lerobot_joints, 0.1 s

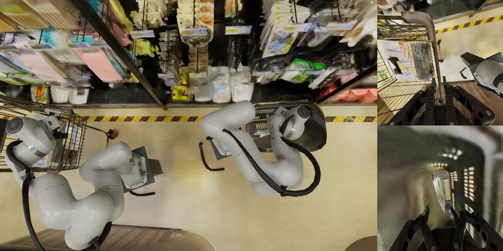R joints 2 -74 -127 -138 -100 123 -118, -65 -660 217, 4 12 -99, 97 -26 1, 75. L joints 12 -55 31 -163 33 116 45, 224 538 618, 6 12 -99, -42 -90 -14, 24. Camera -191 -152 1687, 22 3 -98, -32 -94 -10
{"right_j1.pos": 2.0, "right_j2.pos": -74.3, "right_j3.pos": -127.1, "right_j4.pos": -137.6, "right_j5.pos": -99.6, "right_j6.pos": 123.2, "right_j7.pos": -118.4, "right_grip.pos": 86, "left_j1.pos": 11.8, "left_j2.pos": -54.8, "left_j3.pos": 31.1, "left_j4.pos": -163.0, "left_j5.pos": 32.7, "left_j6.pos": 116.3, "left_j7.pos": 45.3, "left_grip.pos": 27}

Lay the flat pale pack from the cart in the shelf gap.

{"right_j1.pos": 2.3, "right_j2.pos": -75.4, "right_j3.pos": -128.0, "right_j4.pos": -136.7, "right_j5.pos": -100.9, "right_j6.pos": 123.4, "right_j7.pos": -118.2, "right_grip.pos": 86, "left_j1.pos": 11.8, "left_j2.pos": -55.1, "left_j3.pos": 31.1, "left_j4.pos": -163.1, "left_j5.pos": 32.8, "left_j6.pos": 116.2, "left_j7.pos": 45.1, "left_grip.pos": 27}
